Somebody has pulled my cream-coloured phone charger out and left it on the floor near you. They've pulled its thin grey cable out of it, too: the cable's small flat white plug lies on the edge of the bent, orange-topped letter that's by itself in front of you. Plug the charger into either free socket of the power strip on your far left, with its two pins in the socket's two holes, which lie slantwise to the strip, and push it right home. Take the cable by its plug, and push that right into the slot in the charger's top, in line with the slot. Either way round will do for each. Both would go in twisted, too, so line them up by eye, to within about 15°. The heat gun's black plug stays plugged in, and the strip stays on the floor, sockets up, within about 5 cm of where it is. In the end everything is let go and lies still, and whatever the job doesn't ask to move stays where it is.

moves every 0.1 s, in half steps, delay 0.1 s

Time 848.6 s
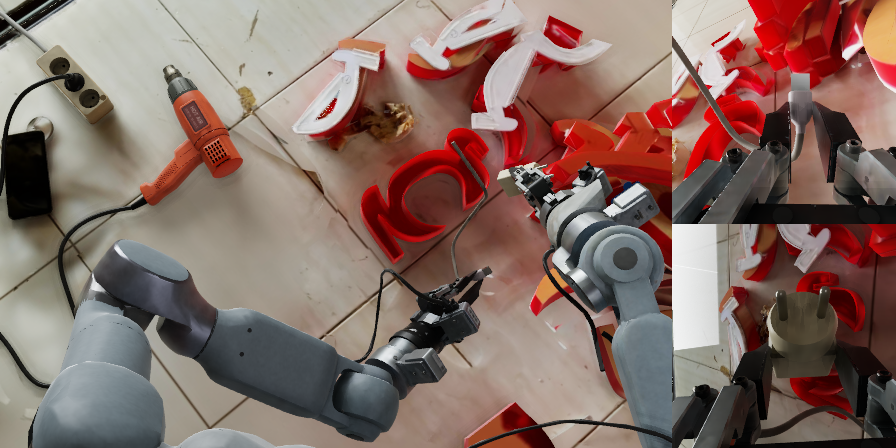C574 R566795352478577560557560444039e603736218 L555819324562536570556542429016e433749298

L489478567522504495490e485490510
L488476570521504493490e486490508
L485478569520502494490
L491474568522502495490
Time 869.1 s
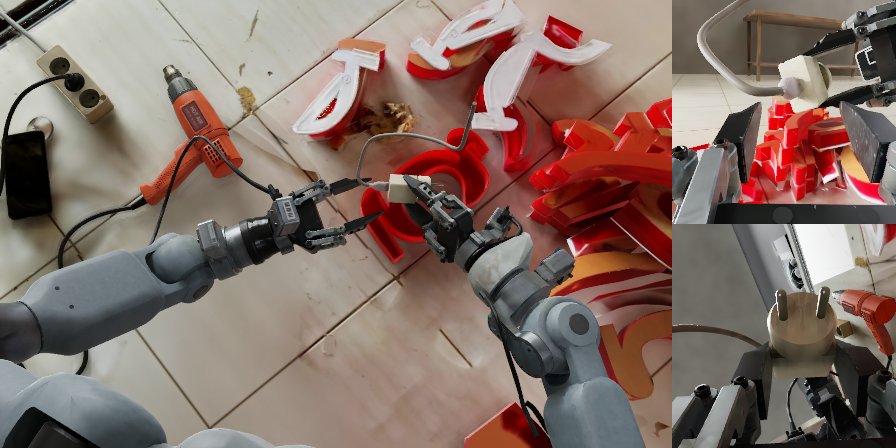C574 R518778343437526573492591460039e590751200 L511780340594483530529489405052e386735274

R459490490504502520490 L460494494488510491500e496506475
R453480493507504526490 L457482484483516484500e499512469
R455494488503500519490 L464494497488508491500
R466496491501500515490 L470496498491506491500
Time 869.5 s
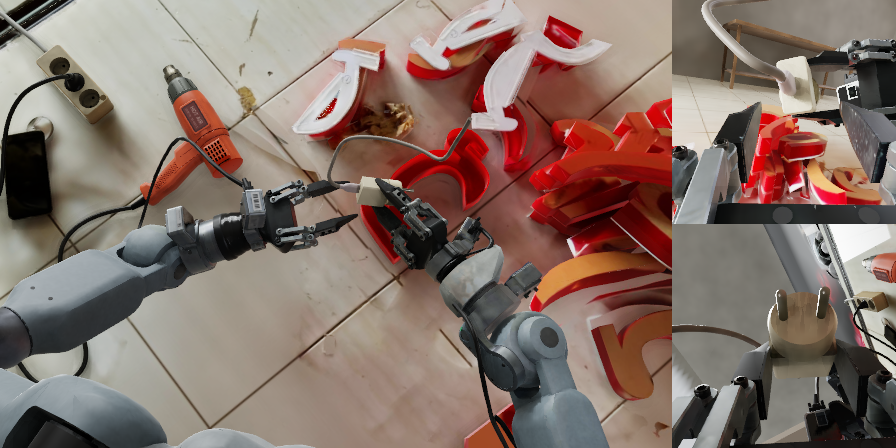C574 R509775341435514574477590464039e582756197 L503777338594477524518478404052e385736270

R466490496503502519490 L472492490487510489500
R461492491503500519490 L471496493489510492500e508520468
R468496492502500512490 L475496495490508494500e511526462
R484498495501500506490 L481498503493502495500
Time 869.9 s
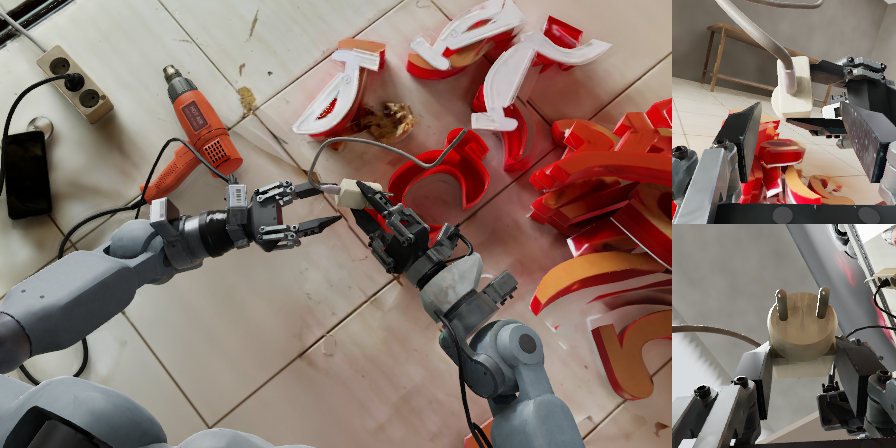C574 R503773340434505575468588466039e579757197 L499775336594472519510470405052e386737268

R485498497501500506490e505498504 L495496503496502497493
R485498497502500508490e505498504 L504492500495504496493
R489502497 L505492502496502497495e512516484
L508498502499500498492e514518479
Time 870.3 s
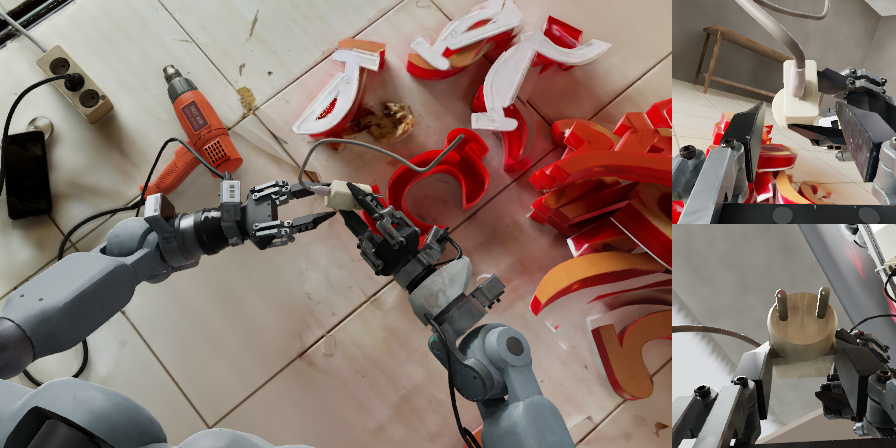C574 R501773339434502575465587467039e578758197 L499773337594471517508468406046e387739265

L508498502499498498493
L513500502498500501495
L515496503
Re514494506 L512496501e509512488
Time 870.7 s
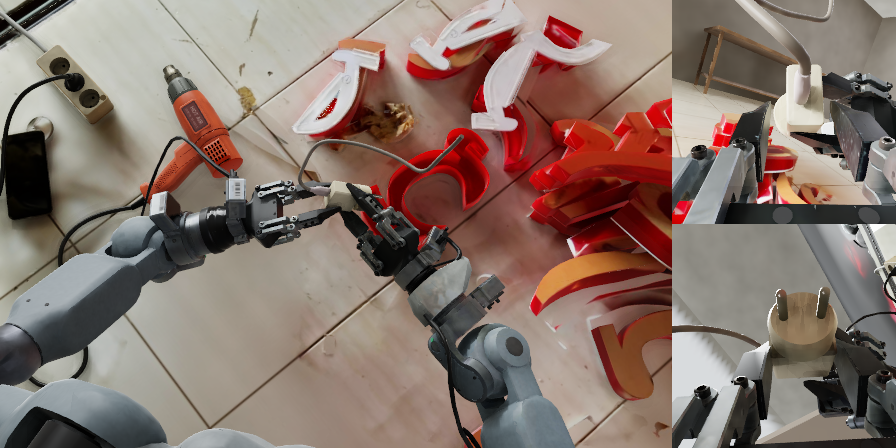C574 R501773339434502575465587467039e579757197 L501773337594471518508467406040e389742263

Re514494506 L505500497500500500461e509512486
L499500498500500500461
L499502498500500500474
L497502499500500500480
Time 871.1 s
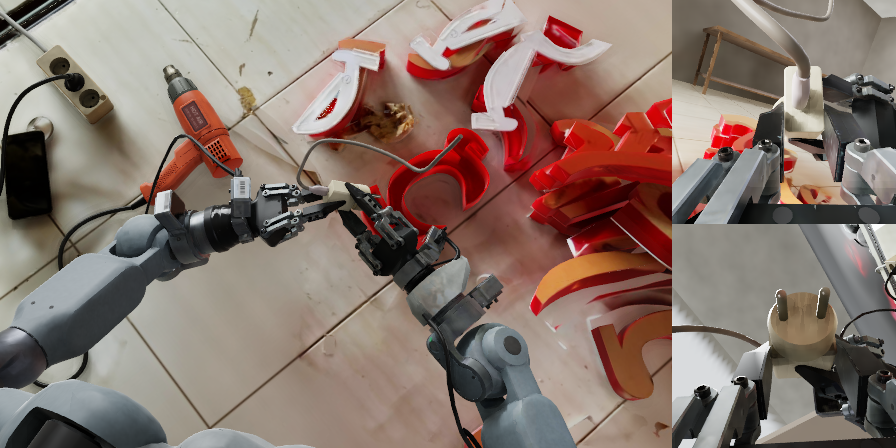C574 R500772339434501575464587467039e580757198 L502772337594470518508467406022e390743263

L499502498500500500480
L499502498500500500480
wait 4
R503500501500500500522
R503500501500500500522
R501500502500502500519
R498500501500502500506
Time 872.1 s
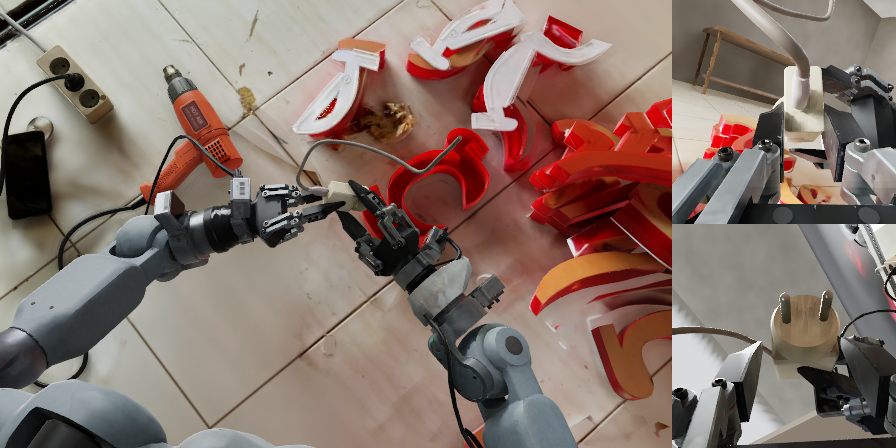C574 R501773339434502575465587467059e580757198 L502772337594470518508467406022e390743262

hold
R496498497
hold
R500500496500500500511
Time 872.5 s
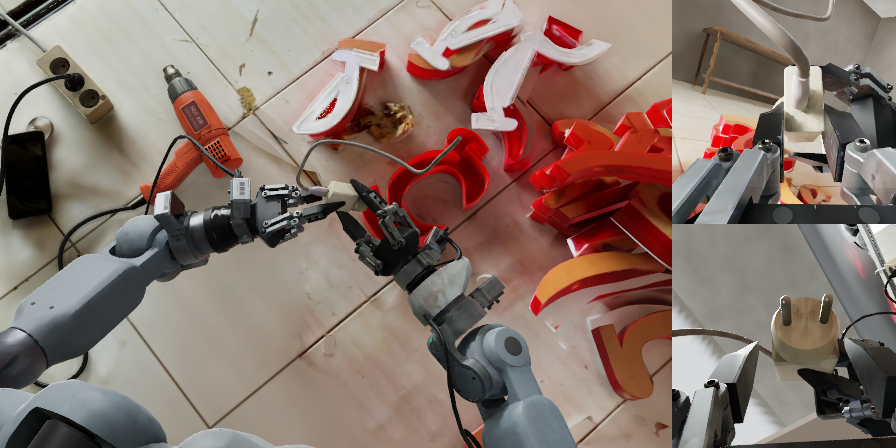C574 R501773339434502575465587467059e580757197 L502773337594470518508467406022e390743262

R503500494500500500511
R512500484500500500507 L472498511497496504490
R518498474 L442496520496492509490
R520498473 L435496523496492509490
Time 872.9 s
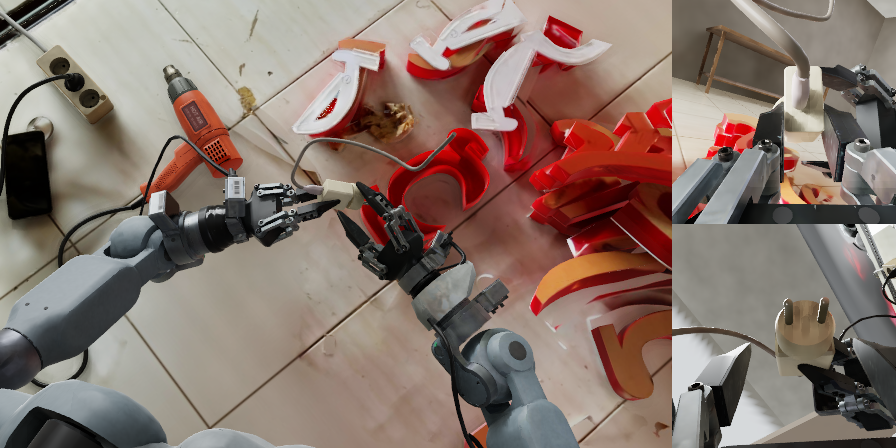C574 R504773336434502575465588467069e582756194 L496772339594474522512466407022e387740261

R523496467 L443504524492492511490e473474478
R528496460 L443518529490488515490e472474474
R526498463 L447514528493488513490
R523496467e526480472 L453520527492486515490
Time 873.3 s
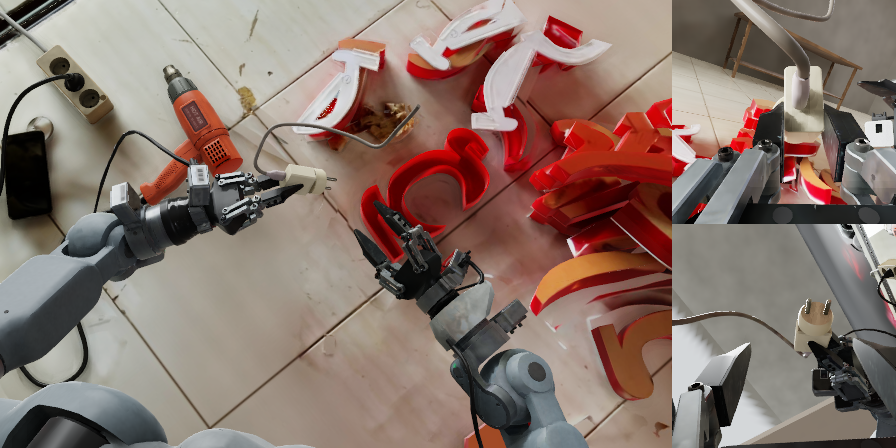C574 R510773330434502575465588467069e587752188 L484775345594483530522463410022e380733258

R525494466e529478473 L453530535492484518490
R519498467 L456528528491486516490
R509498475 L455528531491486516490
R508498482 L454532532489484517490
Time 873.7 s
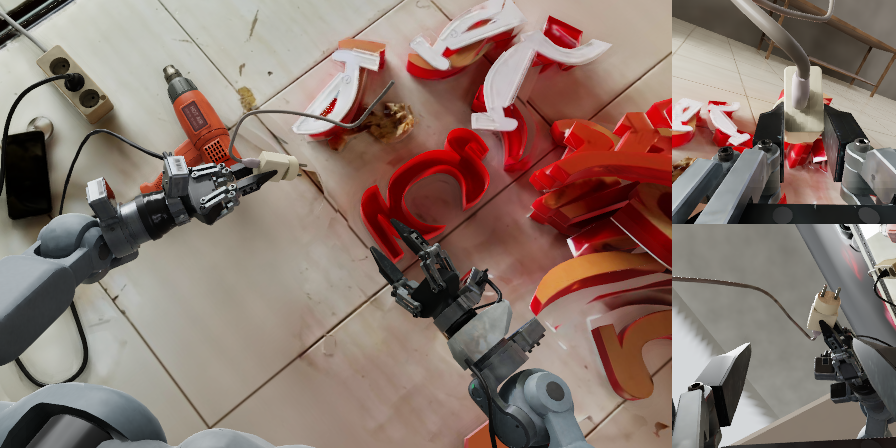C574 R514773324434502575465588467069e591749183 L475781352591497542537460416022e375727257

R507498487 L457530530491486516490
R503498494 L459528529491486516490
R498498496 L453530535489484517490e487480493
R497498499e510494506 L457528530491486516490e491484491
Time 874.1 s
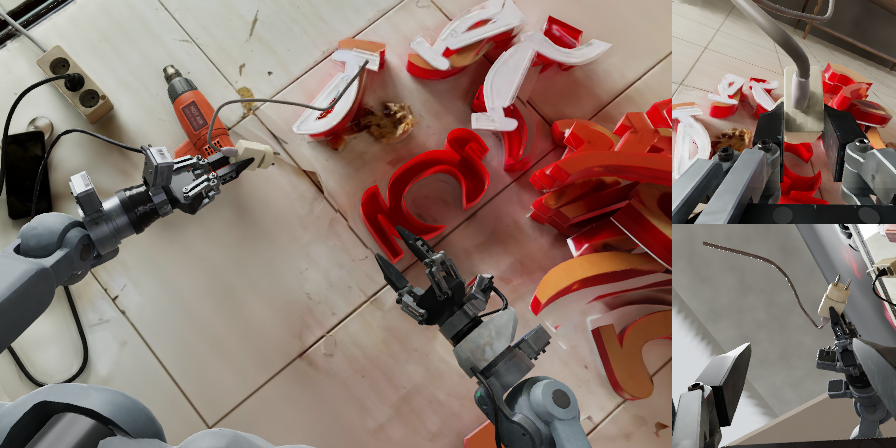C574 R516773322434502575465588467069e592748182 L465788359585513552552460425022e372721257

R497498499e513492507 L455528531492486515490
R495498498 L454532534491484516490
R495498498 L456528533491484516490
R496498497 L459526529491486516490
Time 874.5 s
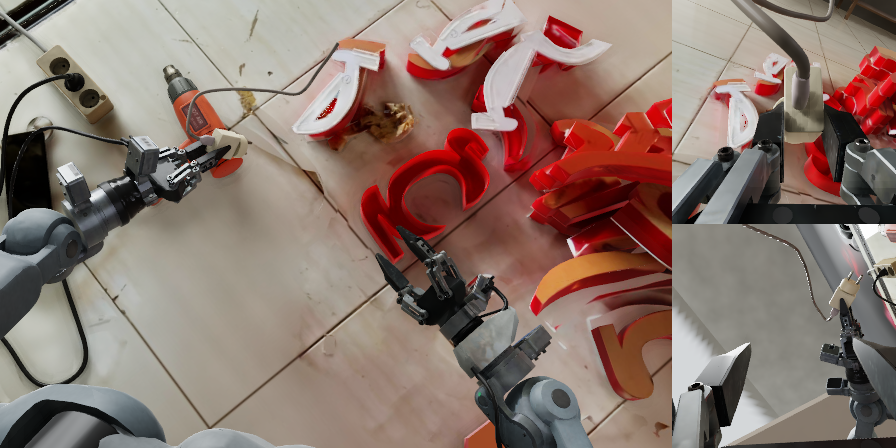C574 R516772322434502575465588467069e594747182 L455795366576526560565462434022e370718257

L454530534490484519490
L458528532491486516490
R496500500 L460526531491486516490
R496500500 L451532535489484517490
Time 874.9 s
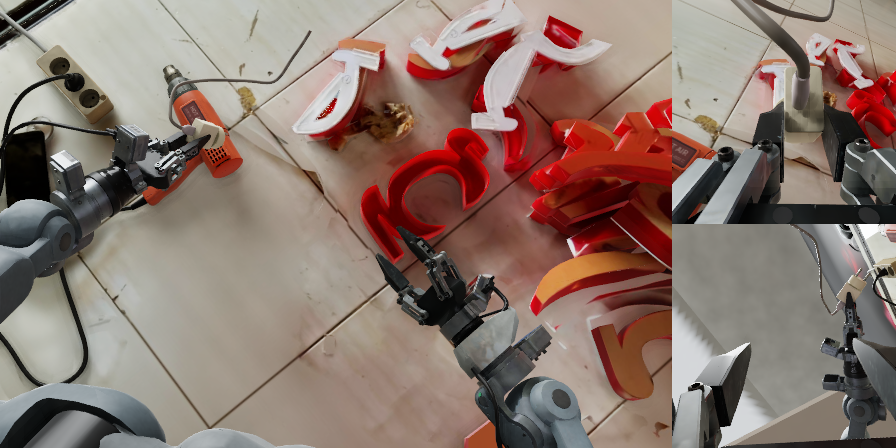C574 R516772322434502575465588467069e594746182 L445802373564540566577467445022e369715259

Re508494507 L458526532492486515490
Re508494507 L457526534492486515490
L454530536489484517490
L458526536491484516490e506510511
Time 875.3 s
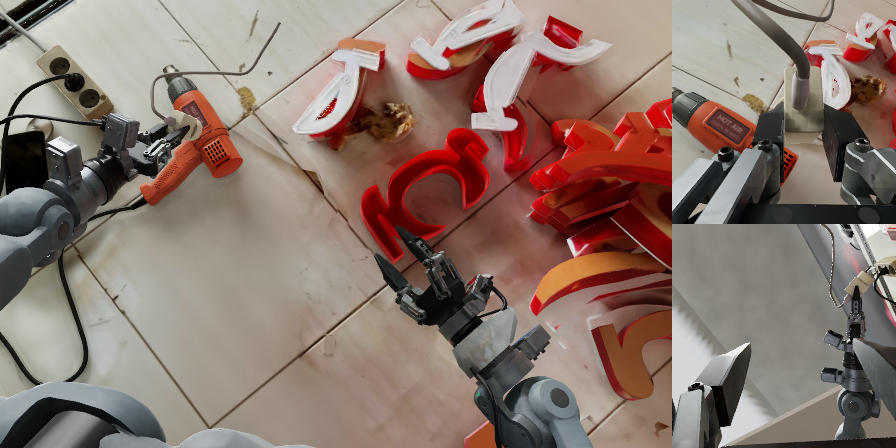C574 R515772322434502575465588467069e595746183 L435809379550552569586474457022e369714262

L460526535492486515490e508516511
L455530538491484516490
L455528535491484516490
L458526536492486515490
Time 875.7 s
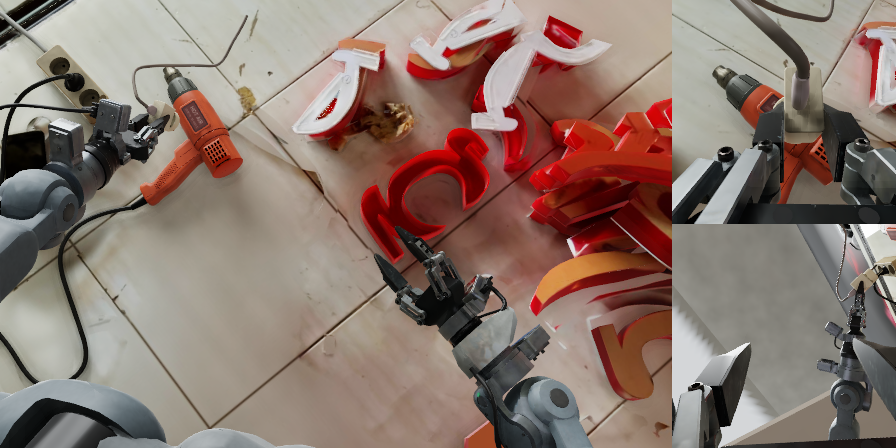C574 R515772322434502575465588467069e595746183 L426815386535563570593482469022e371716265

L453530539491486516490
L454528536492486515490
L454526536493488513490
L451534535493488513490
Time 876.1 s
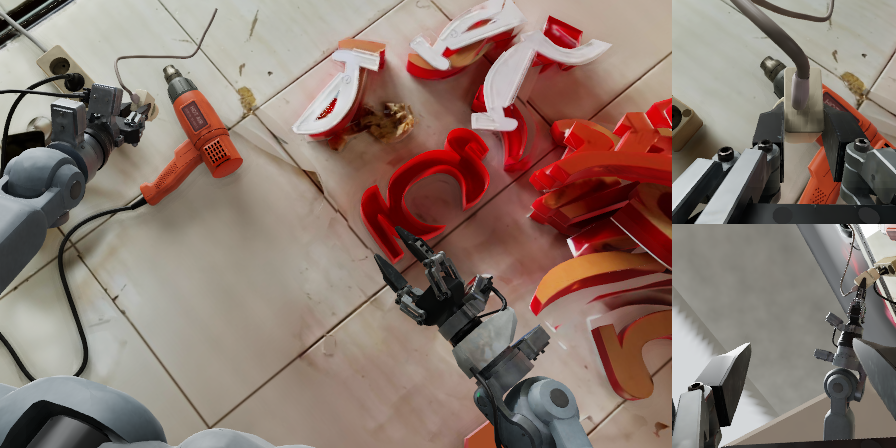C574 R515772322434502575465588467069e595746183 L416821393522570568597491479022e374720270

L447530537495488512490
Re509494504 L471518522497494506490
Re510494506 L474514519497496504490
L474516519497496504490
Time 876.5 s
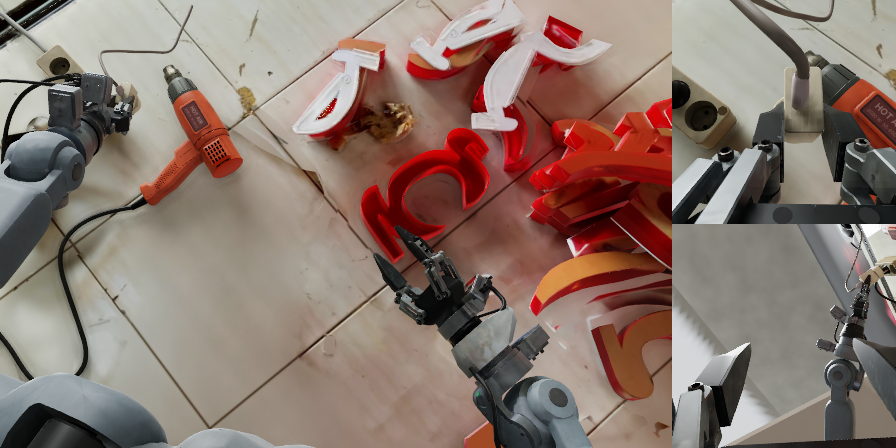C574 R515772322434502575465588467069e595746184 L409826398514573567599496484022e377723273

L474516519497496504490
L481514515499496503490
L483510511
L489510508499498503490
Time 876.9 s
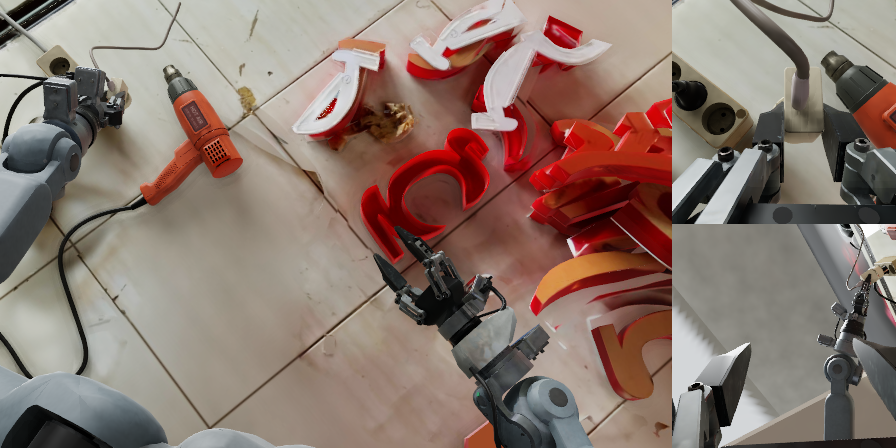C574 R515772322434502575465588467069e596745184 L403829401510574567599498487022e379725276

L490506510
L491506509498498501490
L489508508
L491506509498498501490
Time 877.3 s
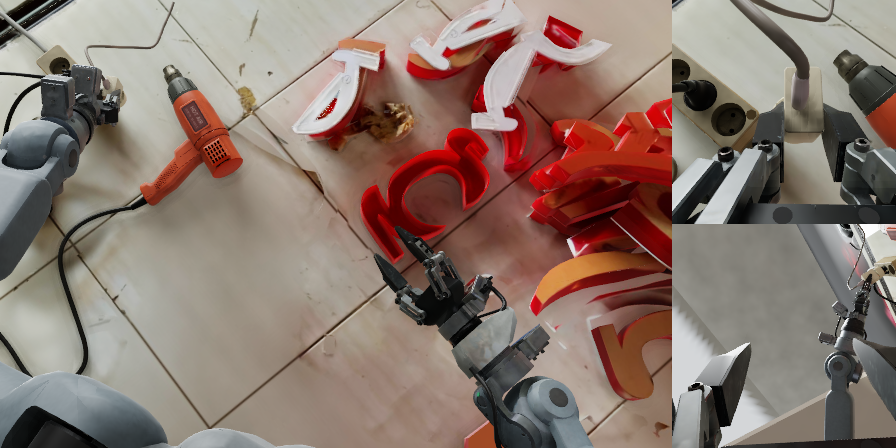C574 R515772322434502575465588467069e596745184 L402830403509574566599499488022e380726277

L494504506
hold
hold
hold
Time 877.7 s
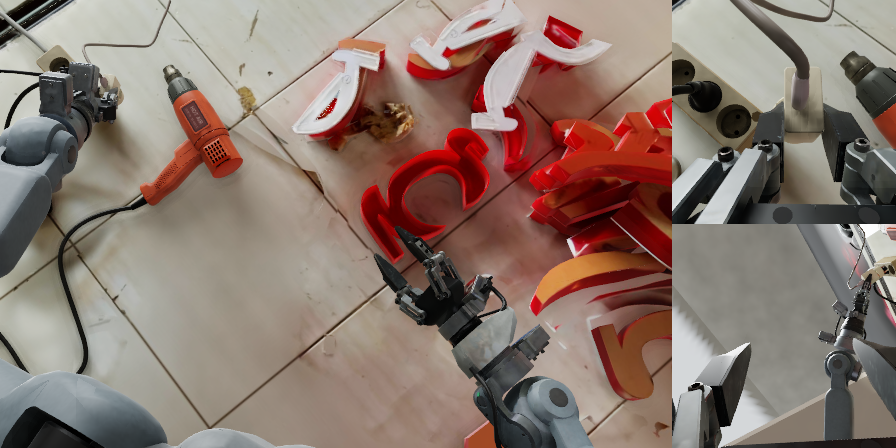C574 R515772322434502575465588467069e596745184 L401830403508575566599500489022e381727278

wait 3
L472508508
L447512515
L434512517
L449508514499500503490
L463510511
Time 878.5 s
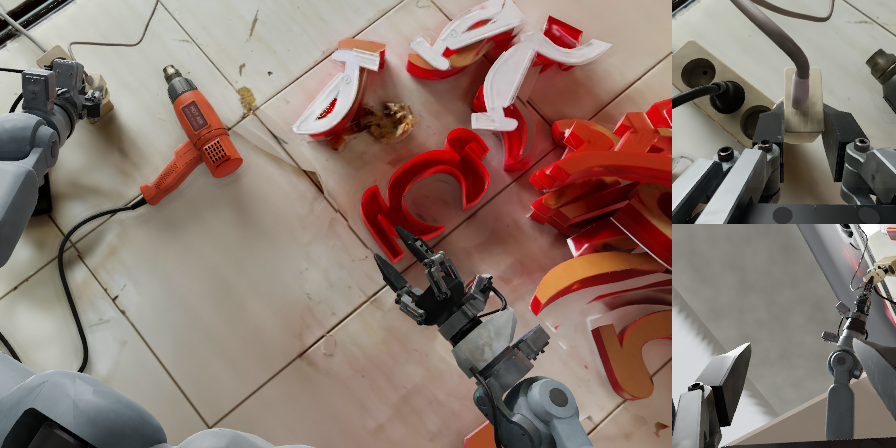C574 R515772322434502575465588467069e596745184 L391833406508575565599500488022e383727280

L469514510
L475516509
L480514506
L483508507
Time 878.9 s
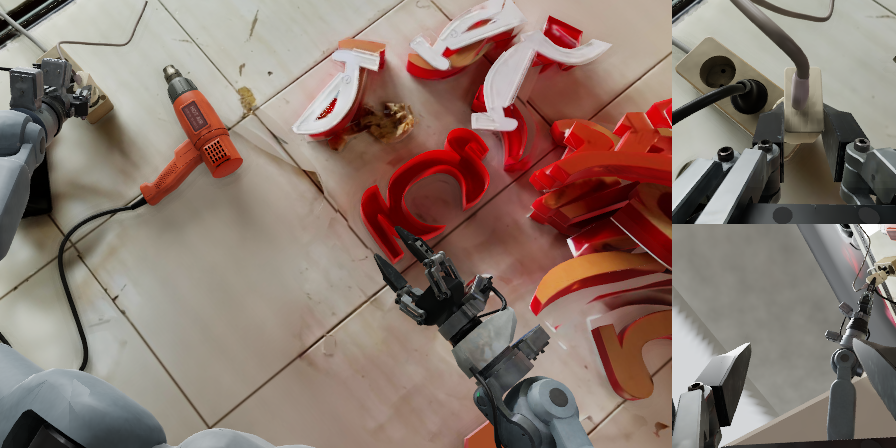C574 R515772322434502575465588467069e596745184 L387836407508576565599500488022e385729283

L488510504
L495512503
L498514501
L496512502
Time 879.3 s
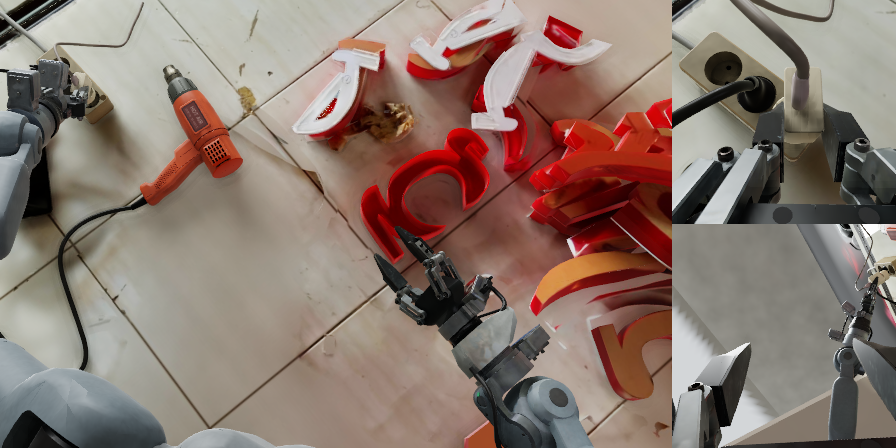C574 R515772322434502575465588467069e596745184 L385839408508575565599500488022e387730284

L496508502
hold
hold
hold
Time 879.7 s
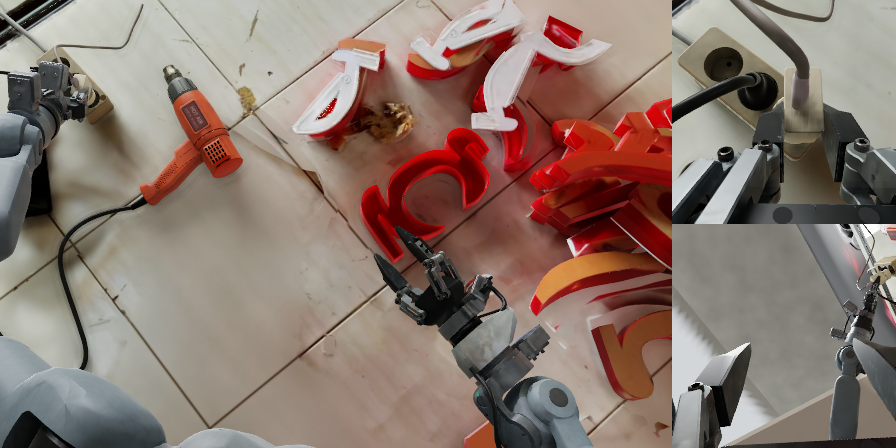C574 R515772322434502575465588467069e596745184 L385840408508575565599500488022e388731285

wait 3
L500504500
L500508500
L502510499
L500510500
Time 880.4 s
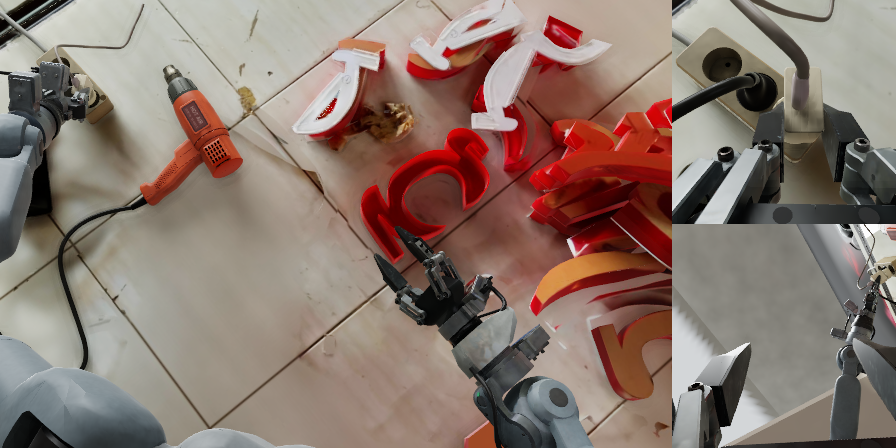C574 R515772322434502575465588467069e596745184 L385841408508575565599500488022e389732285

L500508500
L500508500
L500508500
L500506500
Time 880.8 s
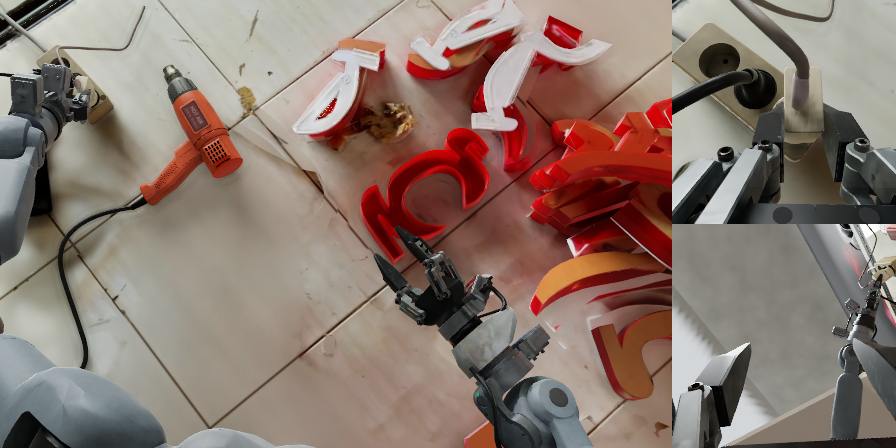C574 R515772322434502575465588467069e596745184 L385842408508575565599500488022e390733286

L497506499
L497508499
L499510498
L499512498
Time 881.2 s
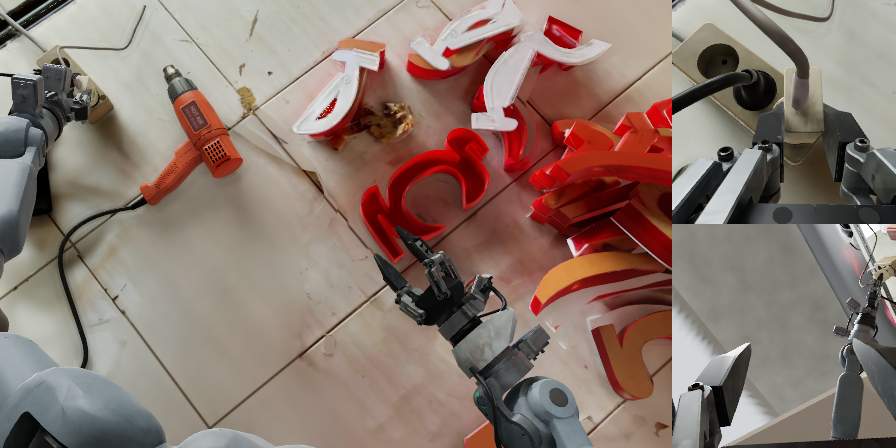C574 R515772322434502575465588467069e596745184 L385843408508575566599500488022e392733287

L498512496
L497510499
L498508496
L498504496
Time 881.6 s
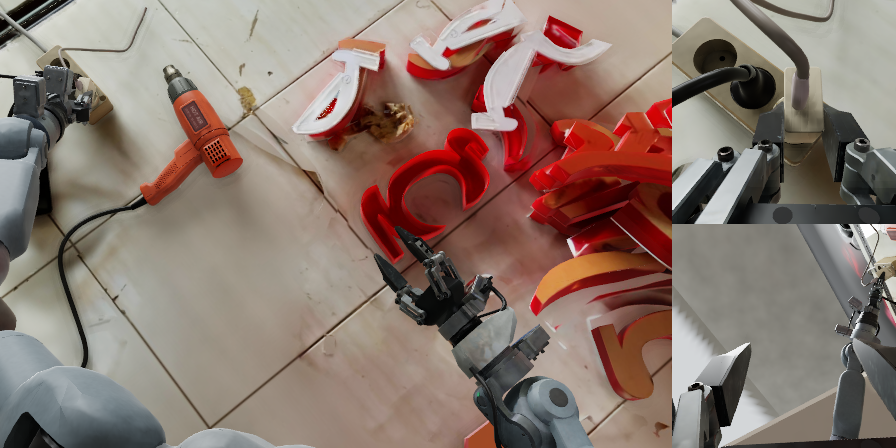C574 R515772322434502575465588467069e596745184 L385845408508575566599500488022e393734288

hold
hold
L497504499
L497506499
L499506498
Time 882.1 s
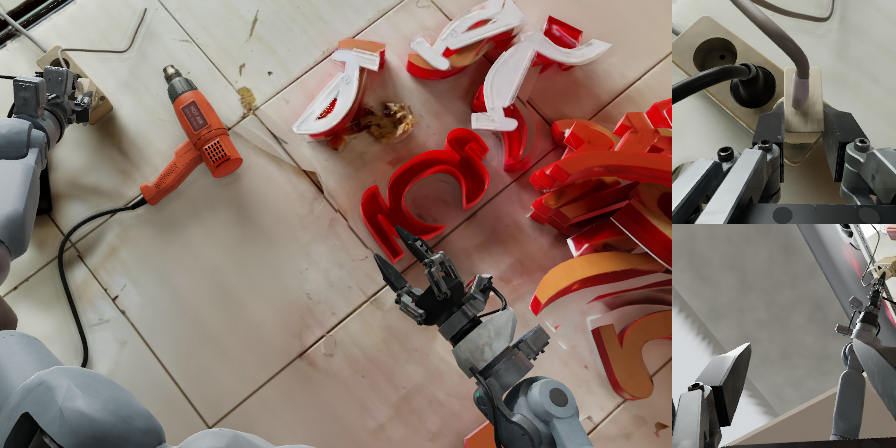C574 R515772322434502575465588467069e596745184 L385846408508575565599500488022e393734288

L500506500
L500506500
L500506500
L500508500
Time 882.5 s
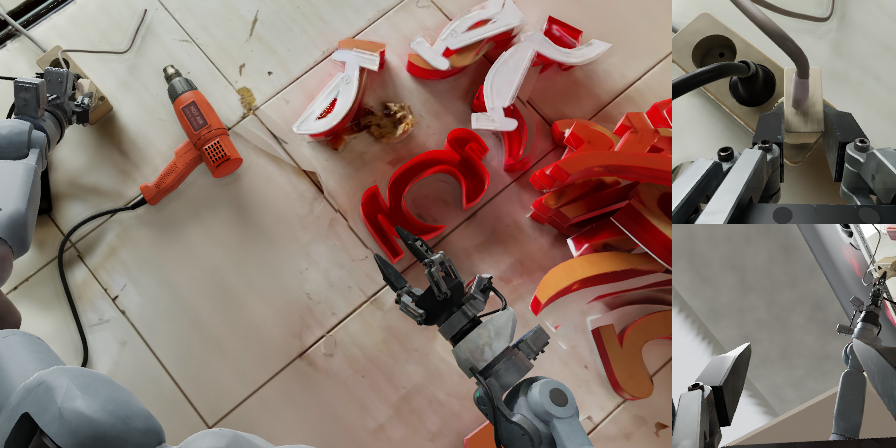C574 R515772322434502575465588467069e596745184 L385846408508575566599500488022e394735289

L501510497
L500512496
L502514495
L502514495
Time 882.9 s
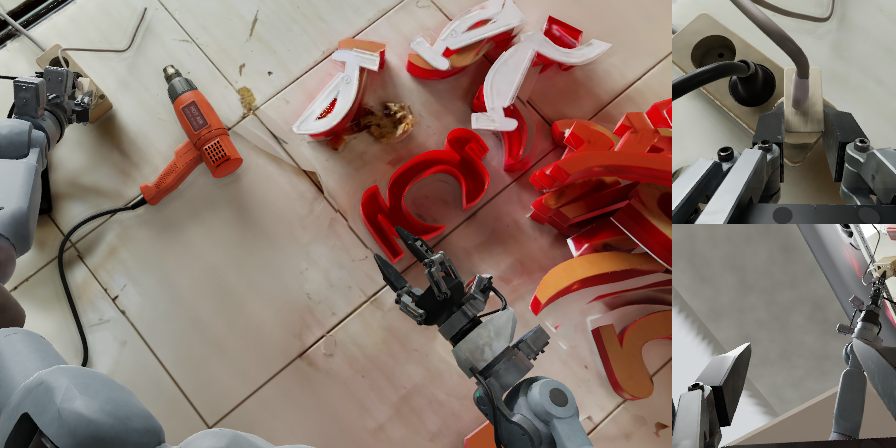C574 R515772322434502575465588467069e596745184 L385846409508574566599500488022e395735289

L502516492
L501518490
L503520489
L503520489
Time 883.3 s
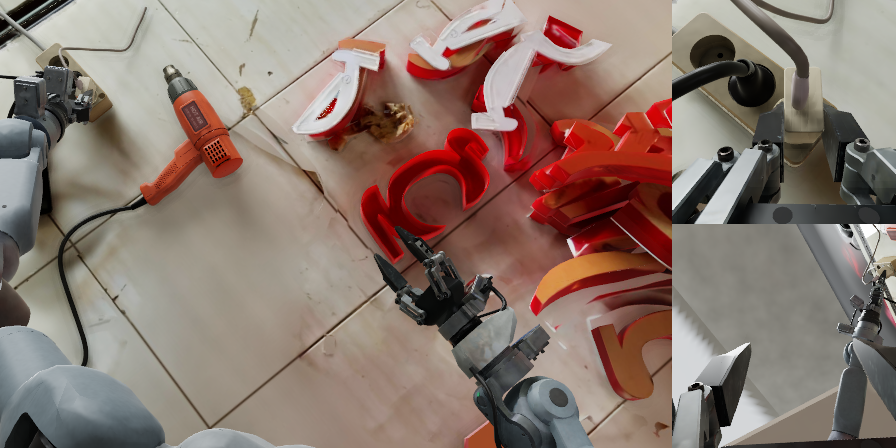C574 R515772322434502575465588467069e596745184 L385847409508574566599500488022e396736290

L502514492
L502514492
L501514490
L503514489
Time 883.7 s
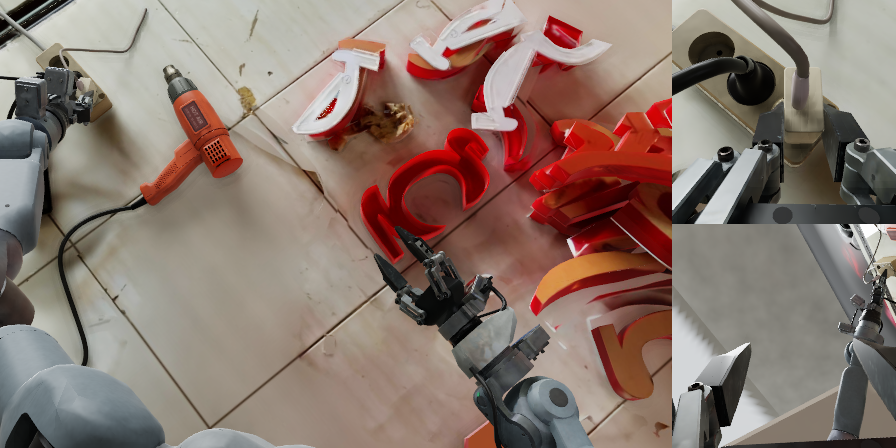C574 R515772322434502575465588467069e596745184 L385847410508574567599500488022e397736291

L503514489
L503514489
L503514489
L503514489
L503514489
L503516489
L503518489
L502520487
L502522487
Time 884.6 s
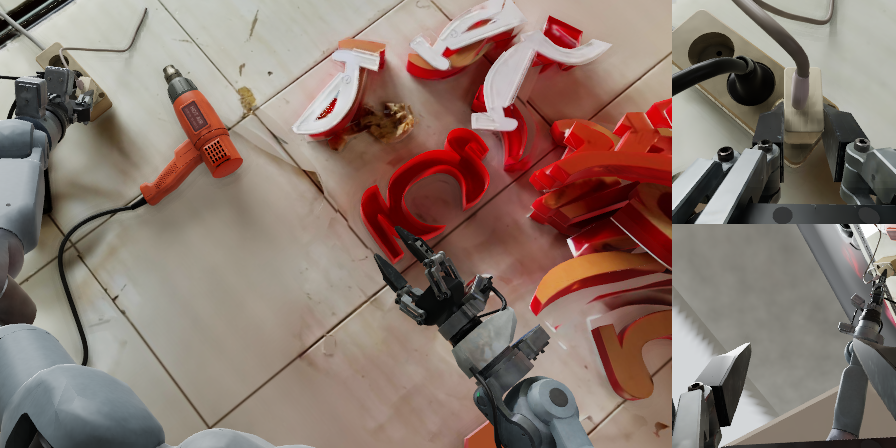C574 R515772322434502575465588467069e596745184 L385847410508574567599500488022e398736291

L503522485
L500500500500500500490
L500500500
L501502497
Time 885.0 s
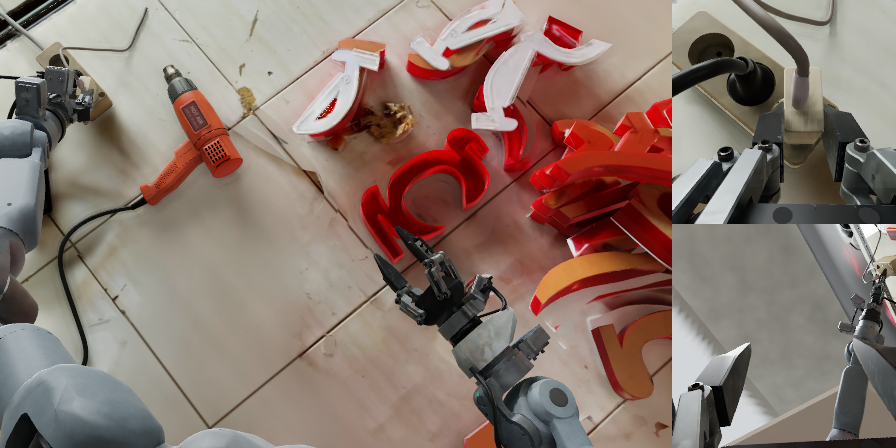C574 R515772322434502575465588467069e596745184 L385847410508574567599500488022e398736291

L501502497
L501502497
L501502497498500501520
L501502497498500501520
L501502497499500498517
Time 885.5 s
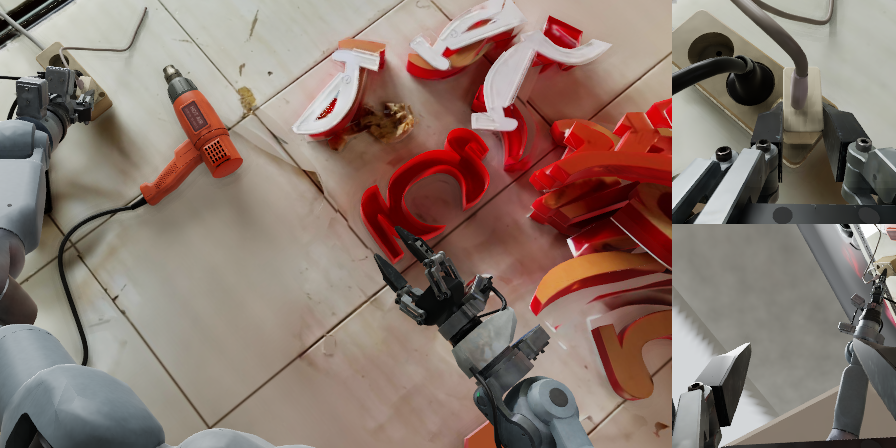C574 R515772322434502575465588467069e596745184 L385848410508574567599500488036e398736291

L496502497500500500505
L495502498
hold
hold
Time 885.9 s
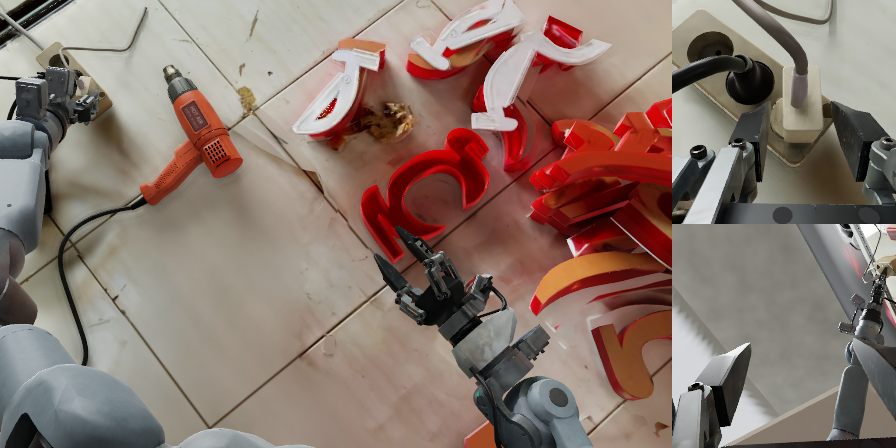C574 R515772322434502575465588467069e596745184 L385848410508574567599500488040e398736291

L501500497
L500498496
L499484485499500498506
L494470476500500500506
